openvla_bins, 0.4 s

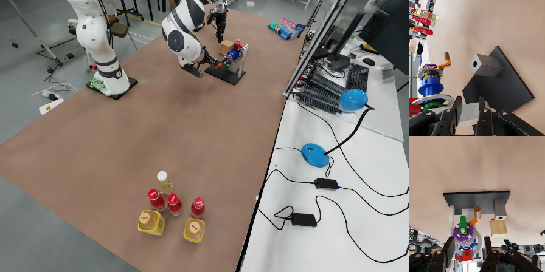R 33 -418 934, 39 -20 90, -83 -49 25, 46. L 114 -688 1204, -3 100 1, -29 -2 96, 27. Camera 767, 6 -56 -83

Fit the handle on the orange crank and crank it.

128 128 128 128 128 128 132 128 128 128 128 128 128 74
